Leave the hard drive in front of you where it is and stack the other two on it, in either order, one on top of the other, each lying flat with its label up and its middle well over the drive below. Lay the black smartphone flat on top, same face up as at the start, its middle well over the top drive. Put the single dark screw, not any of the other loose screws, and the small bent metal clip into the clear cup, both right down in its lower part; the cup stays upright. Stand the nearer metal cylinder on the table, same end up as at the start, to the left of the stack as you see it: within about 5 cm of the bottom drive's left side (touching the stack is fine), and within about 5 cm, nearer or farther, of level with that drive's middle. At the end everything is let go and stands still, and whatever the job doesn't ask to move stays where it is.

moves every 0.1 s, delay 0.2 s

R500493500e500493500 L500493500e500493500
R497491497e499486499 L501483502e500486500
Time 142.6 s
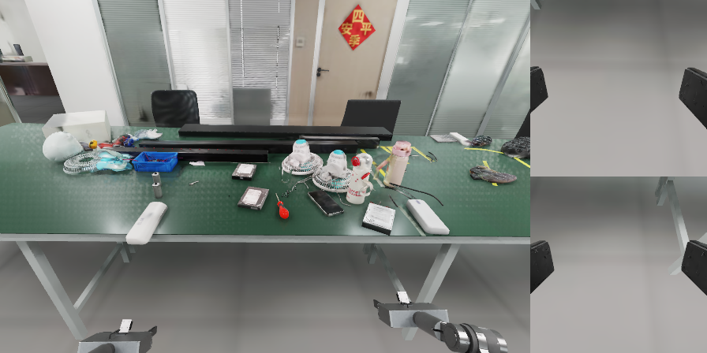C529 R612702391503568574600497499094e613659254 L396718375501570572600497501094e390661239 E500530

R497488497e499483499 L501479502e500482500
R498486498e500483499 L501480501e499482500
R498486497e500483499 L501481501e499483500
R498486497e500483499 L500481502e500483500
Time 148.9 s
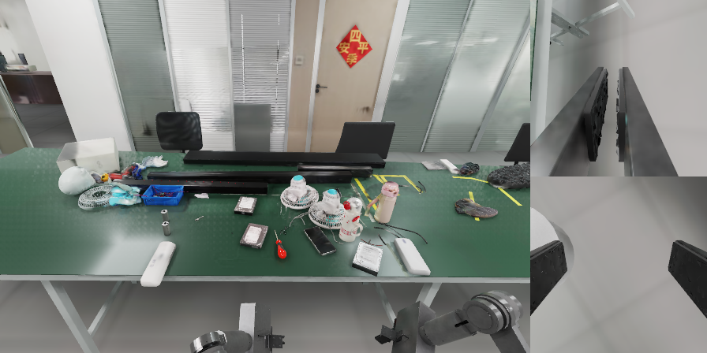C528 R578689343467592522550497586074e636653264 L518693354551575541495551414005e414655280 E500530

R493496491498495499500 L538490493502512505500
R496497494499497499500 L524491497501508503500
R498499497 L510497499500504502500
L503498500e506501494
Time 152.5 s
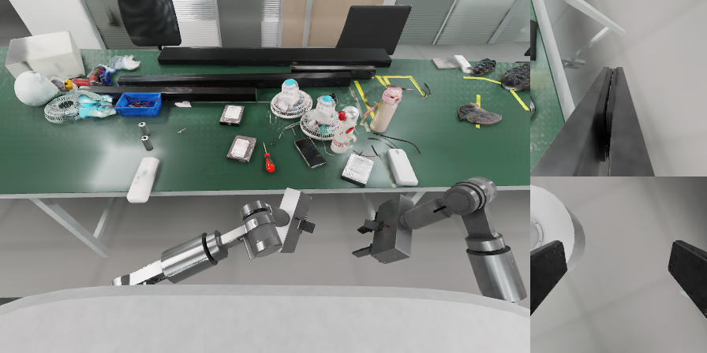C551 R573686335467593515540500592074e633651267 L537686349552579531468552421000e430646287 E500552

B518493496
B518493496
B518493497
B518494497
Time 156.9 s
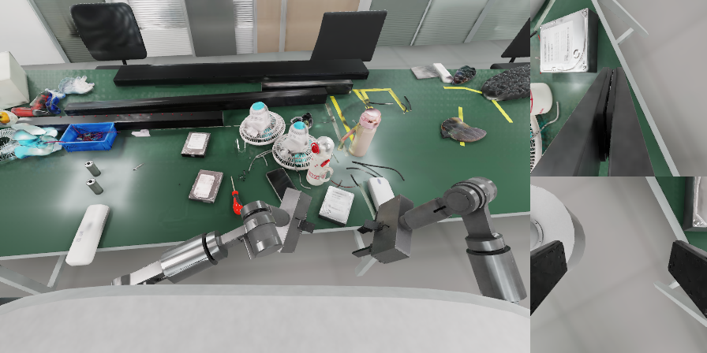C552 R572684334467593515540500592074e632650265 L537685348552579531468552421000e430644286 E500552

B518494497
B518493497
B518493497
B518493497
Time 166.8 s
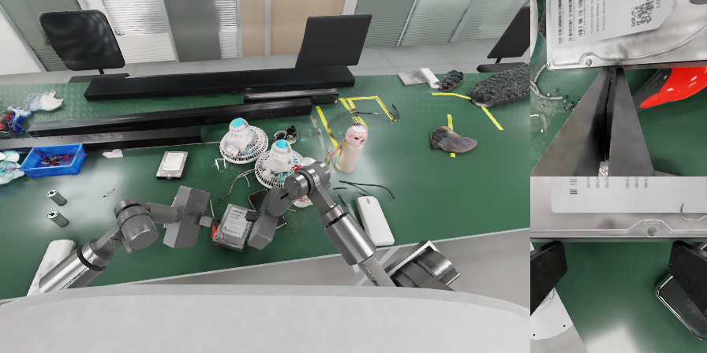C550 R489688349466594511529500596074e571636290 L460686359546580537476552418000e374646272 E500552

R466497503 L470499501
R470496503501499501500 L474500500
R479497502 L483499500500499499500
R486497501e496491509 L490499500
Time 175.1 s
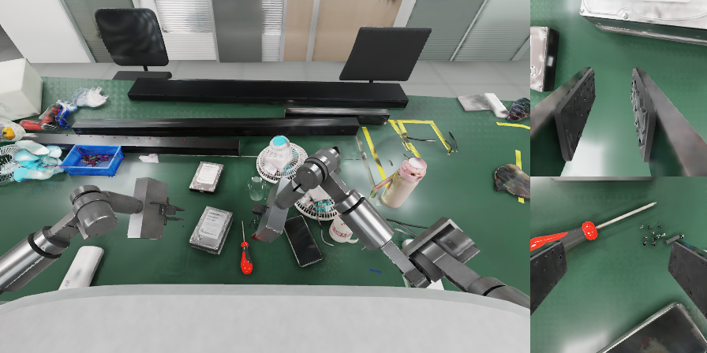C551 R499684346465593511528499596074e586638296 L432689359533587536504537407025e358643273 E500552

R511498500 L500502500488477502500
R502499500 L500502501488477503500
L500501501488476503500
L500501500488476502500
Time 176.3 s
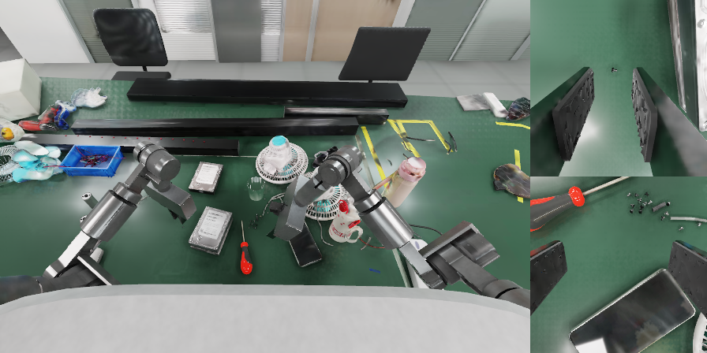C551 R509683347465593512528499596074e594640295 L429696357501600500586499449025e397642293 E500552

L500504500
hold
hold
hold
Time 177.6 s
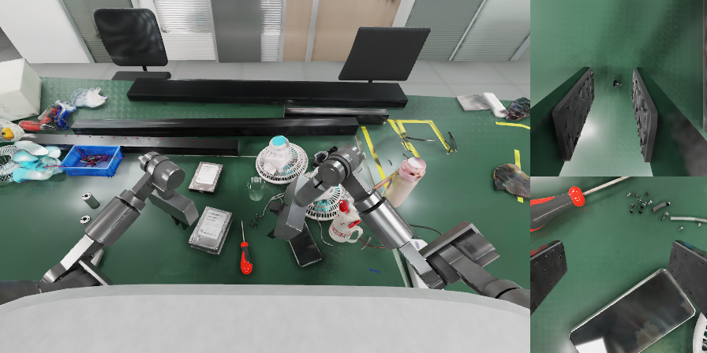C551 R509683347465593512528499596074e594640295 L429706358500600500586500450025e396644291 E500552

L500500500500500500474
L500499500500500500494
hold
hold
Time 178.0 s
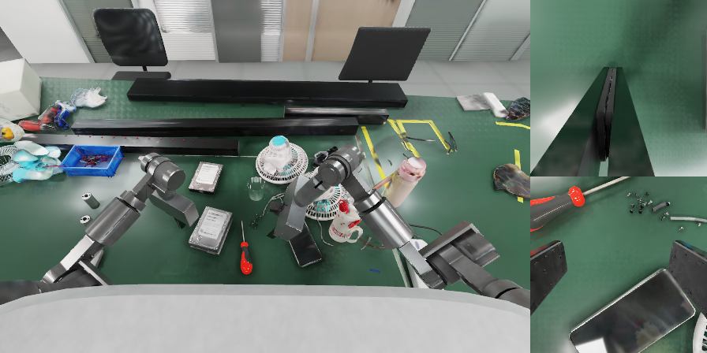C551 R509683347465593512528499596074e594640295 L429707358500600500586500450000e396644291 E500552

hold
L500496500
L500492500
L500486500
L500482500
L500485500
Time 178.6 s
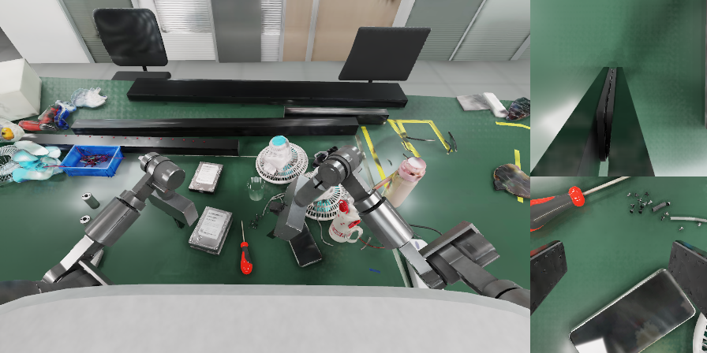C551 R509683347465593512528499596074e594640295 L428705357500600499586500450000e396644291 E500552

L500489500
L500495500
hold
hold
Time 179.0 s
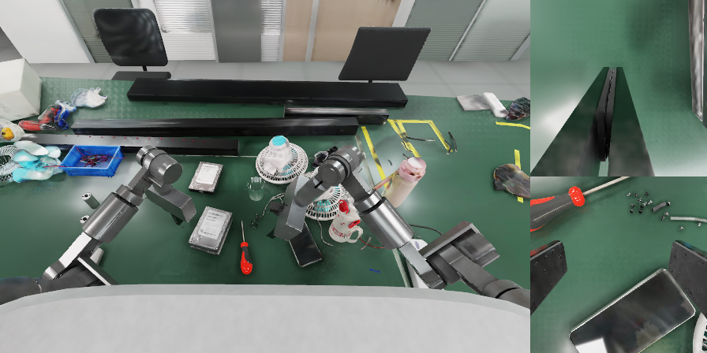C551 R509683347465593512528499596074e594640295 L428700357500600499586500450000e396643292 E500552

hold
L500499500500500500526
L500499500500500500526
L500500500500500500511
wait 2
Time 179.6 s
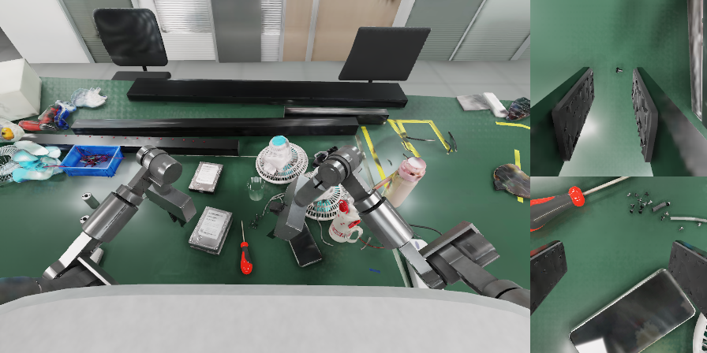C551 R509683347465593512528499596074e594640295 L428700357500600499586500450026e396643292 E500552

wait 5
L500503500
L501506500
L502512499
L501518499
L501516499
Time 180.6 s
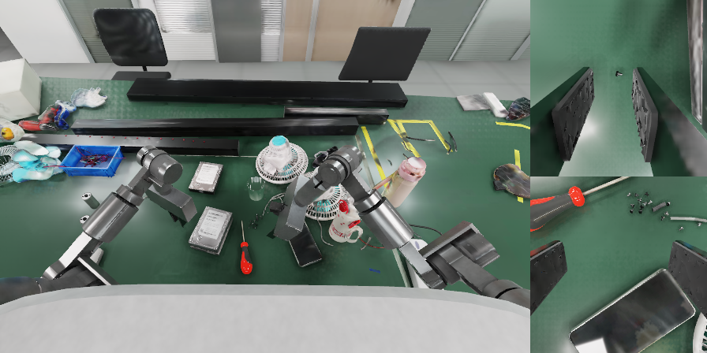C551 R509683347465593512528499596074e594640295 L428701358500600500586500450026e396643292 E500552

L501512499
L500507500
L499504500
L500502500500500499474
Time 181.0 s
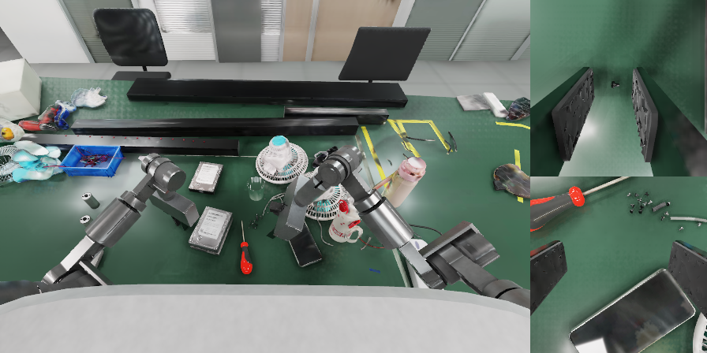C551 R509683347465593512528499596074e594640295 L429707357500600500587500450026e396644290 E500552

L500500500500500499474
L500499500500500500494
hold
hold
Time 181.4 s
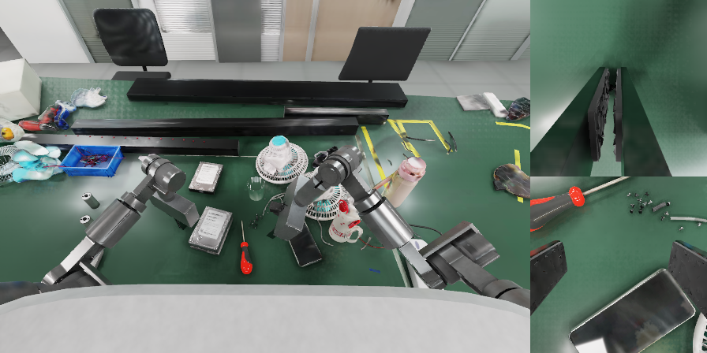C551 R509683347465593512528499596074e594640295 L429708357501600500586499450004e396644290 E500552

hold
L500496500
L500492500
L500487500
L500482500
L500485500
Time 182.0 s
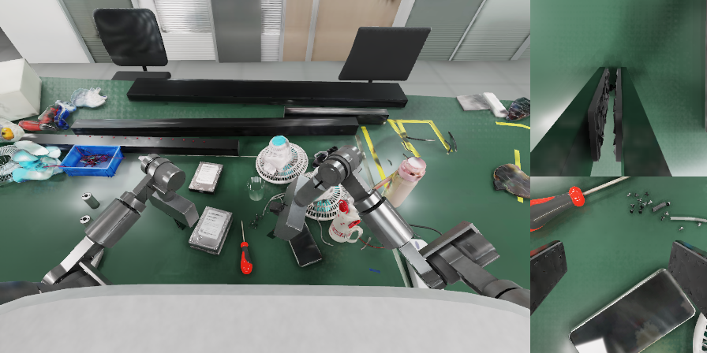C551 R509683347465593512528499596074e594640295 L429707357500600499586499450004e396644290 E500552

L500489500
L500494500
hold
hold
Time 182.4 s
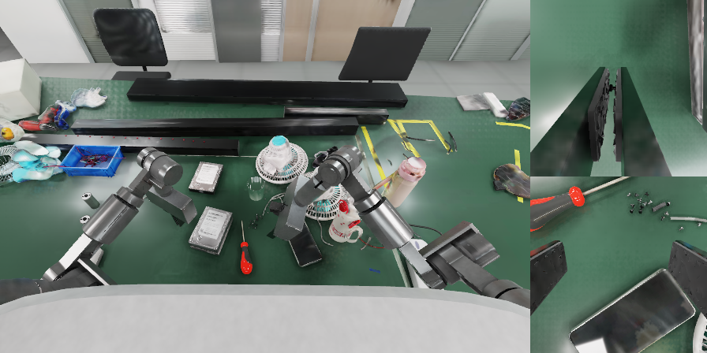C551 R509683347465593512528499596074e594640295 L429701357500600499586499450004e397643292 E500552

hold
L505493502
L510485505501501500496
L520473510502502499496
L527464514502503498496
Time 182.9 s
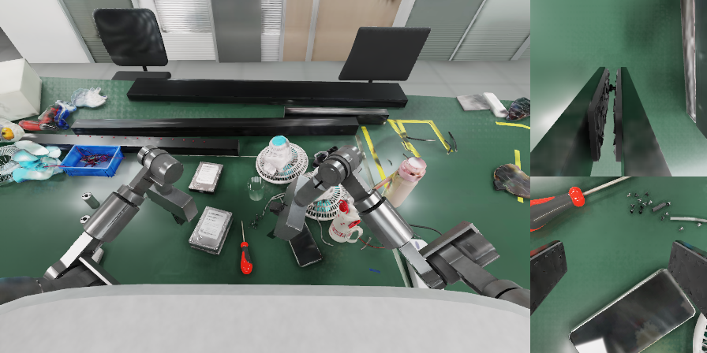C551 R509683347465593512528499596074e594640296 L430699358500600499586499450004e398642293 E500552

L537470519503505497496
L544480523504506497496
L549490525505506497496
L552496526505507497496
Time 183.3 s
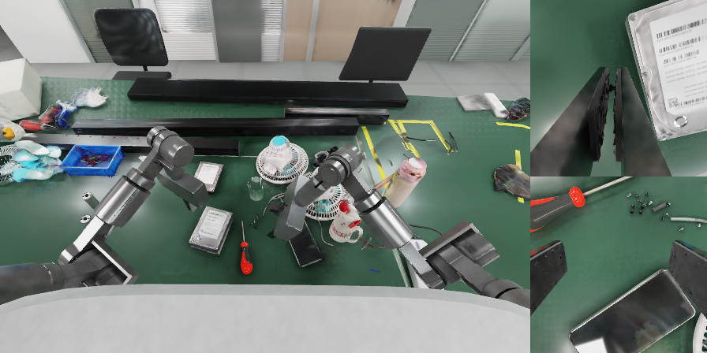C551 R509683347465593512528499596074e594640295 L443687364504600503583499445004e406636301 E500552

L552498526505507497496e519478520
L552498527505507497496e517475521
L550498526504507497496
L550497525504507496496
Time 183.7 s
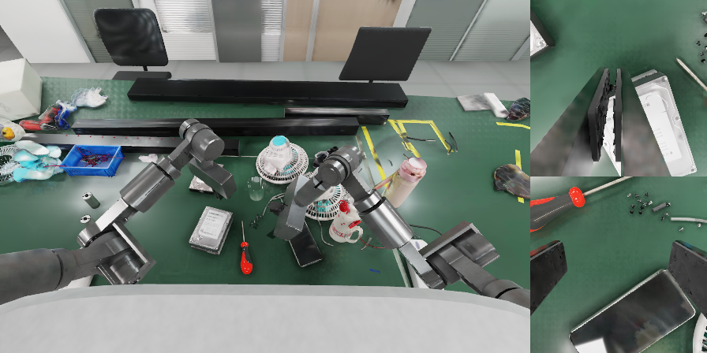C551 R509683347465593512528499596074e594640295 L466685376509599510577499436004e416628308 E500552

L544496521503504497497
L538495518502502499497e519468518
L526495513e509472516
L514495509
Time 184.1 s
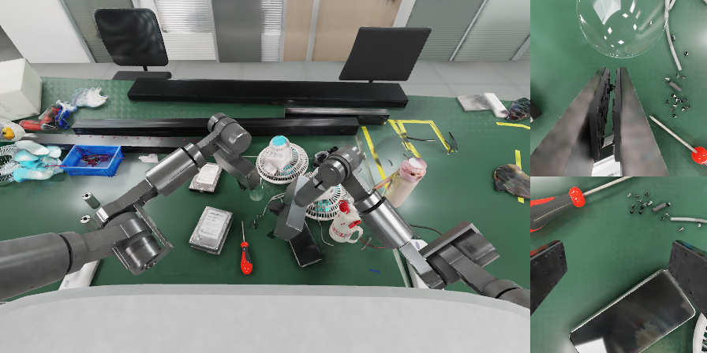C551 R509683347465593512528499596074e594640295 L486685385514598514572499430003e427618314 E500552

L507498504
L502498501
hold
hold
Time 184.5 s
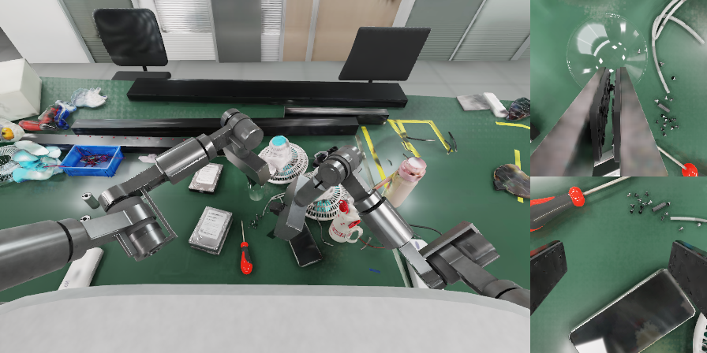C551 R509683347465593512528499596074e594640295 L492684388514598514571500430003e430610318 E500552

L502501503500501499497
L503503505
L504507508
L506510511500501500497e506480509
L505516509e505483508
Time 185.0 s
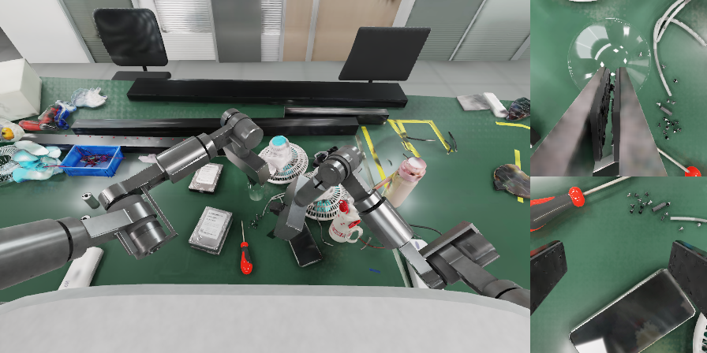C551 R509683347465593512528499596074e594640295 L492685390515598514571499429003e431609319 E500552

L502521506
L501524502
L501524500
L501520500
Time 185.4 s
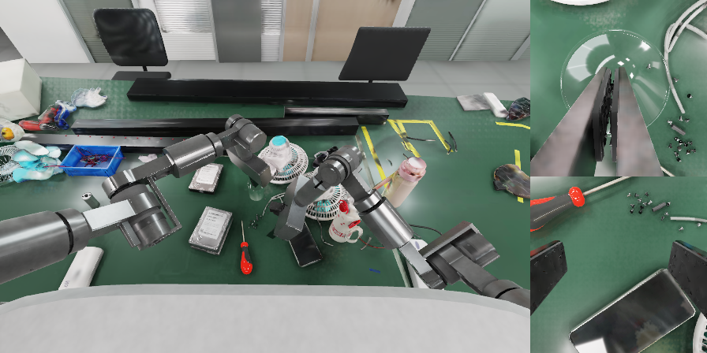C551 R509683347465593512528499596074e594640295 L494693393515598514570499429001e435603321 E500552

L501516500
L501510500e503495501
L500505500e501498501
L500502500500500500514e499501500
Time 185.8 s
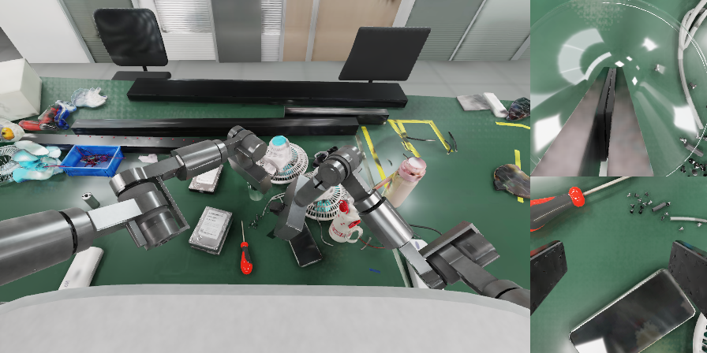C551 R509683347465593512528499596074e594640295 L494702393515598514570499429000e439600320 E500552

L500500500500500500512
hold
hold
hold
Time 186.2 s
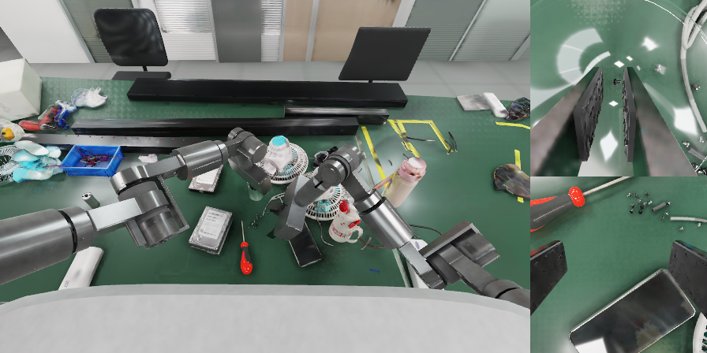C551 R509683347465593512528499596074e594640295 L494703393516598514570499429012e440600320 E500552

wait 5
L500493500
L500487500
L498475499
L497464498
L487468498500501500514
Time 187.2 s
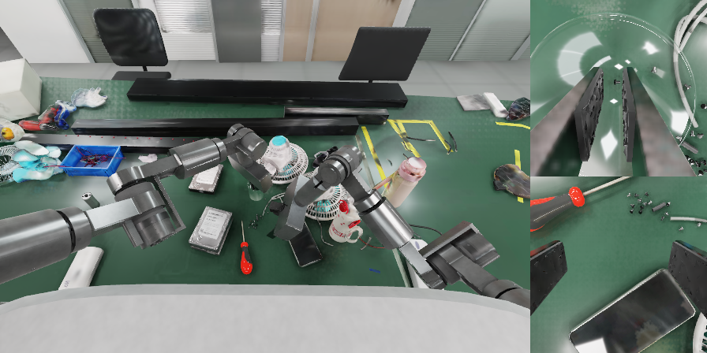C551 R509683347465593512528499596074e594640295 L495698393516598514570499429012e436601321 E500552

L478474498500501501514
L462489498499500502500
L452500497498500502500
L445505497497501503500
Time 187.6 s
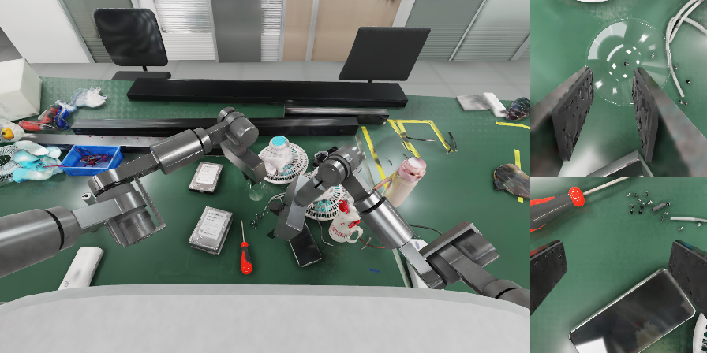C551 R509683347465593512528499596074e594640295 L488685392515598514569500428026e424605323 E500552

L443506497498501503500
L443506497498500502500
L443507496497501502500
L443506497498501503500e466510493
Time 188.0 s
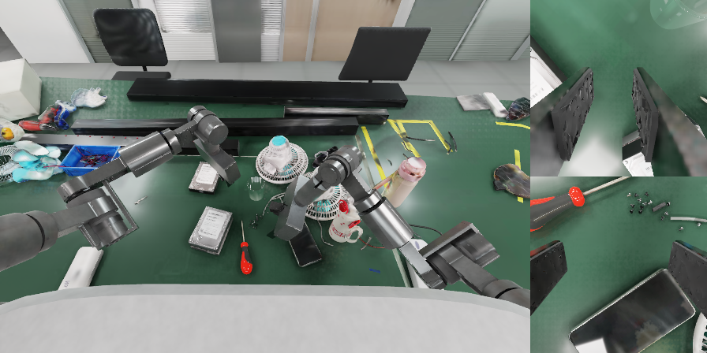C551 R509683347465593512528499596074e594640296 L465687391511599511569500427026e407610323 E500552

L443506497498501503500e467509491
L444507496498501503500
L444506496498500503500
L443506496497500502500
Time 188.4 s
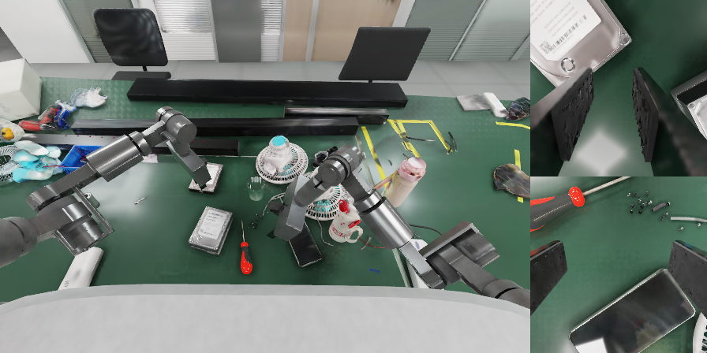C551 R509683347465593512528499596074e594640296 L440690390508599507567500426026e391614320 E500552

L443506496497501502500
L444505497498501503500
L444505497498501503500
L446505496498501502500
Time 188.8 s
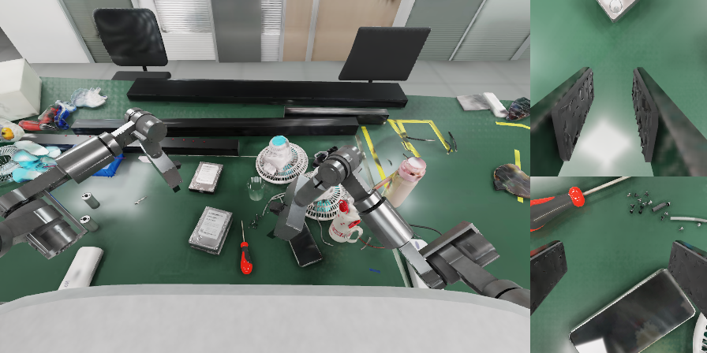C551 R509683347465593512528499596074e594640296 L416692388504600503566500425026e377613317 E500552

L449505496498500502500
L455506497
L462506498
L474510498499500501500e494503494
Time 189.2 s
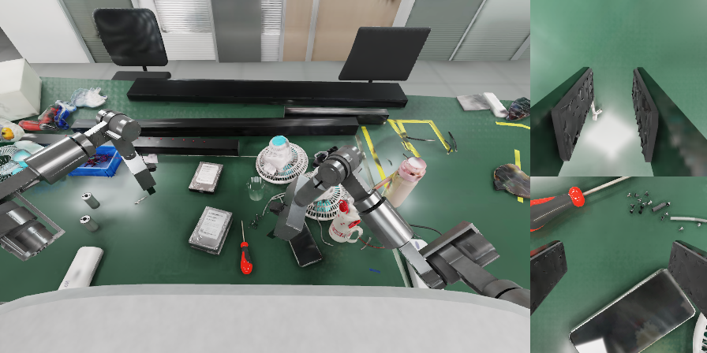C551 R509683347465593512528499596074e594640296 L394694387501600501564500423026e366612314 E500552

L485514499e502506496
L495512499
L499509499
L500505500
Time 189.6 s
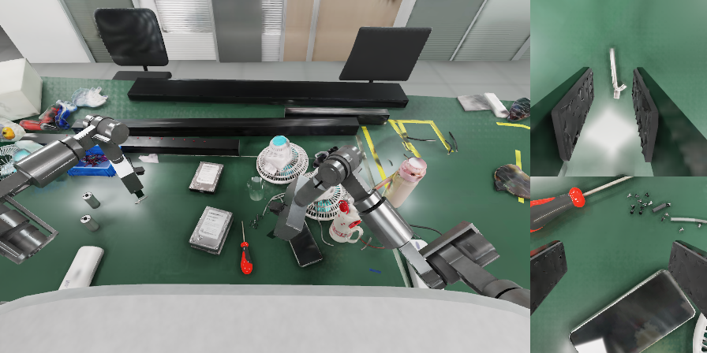C551 R509683347465593512528499596074e594640295 L384699386500600499564499424026e363612313 E500552

hold
hold
hold
L500502501500499500500
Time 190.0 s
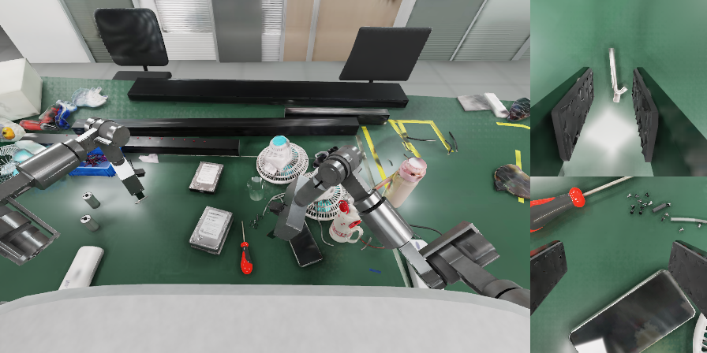C551 R509683347465593512528499596074e594640295 L384701386500600499565499424026e364613312 E500552

L500506501500497500500
L501511501500495500500
L501514501500493500500
L501513501500496500500
L500511500
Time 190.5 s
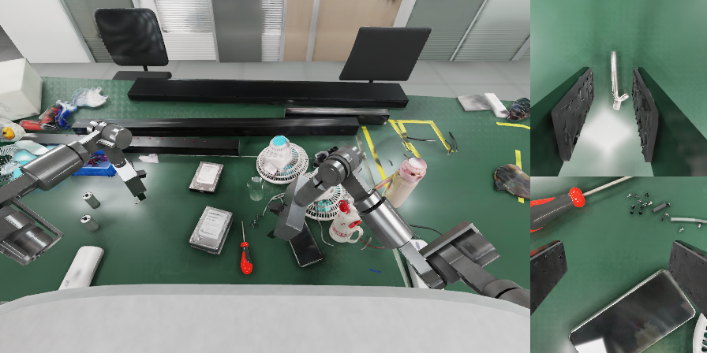C551 R509683347465593512528499596074e594640295 L384704387500600500569499427026e365614313 E500552

L500506500
L500503500
L500501500501500500474
L500500500500500500473
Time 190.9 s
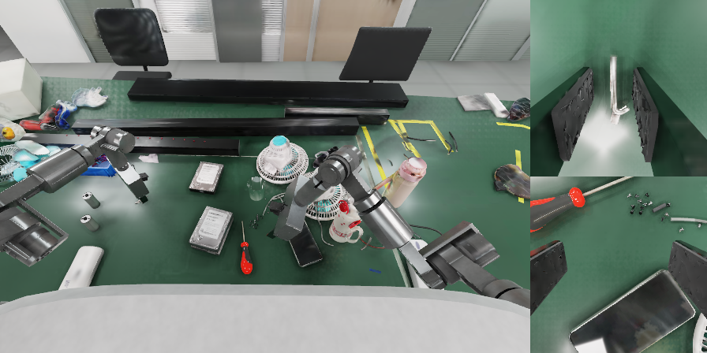C551 R509683347465593512528499596074e594640295 L384708387500600500570499429026e367615313 E500552

L500500499500500500493
hold
hold
hold
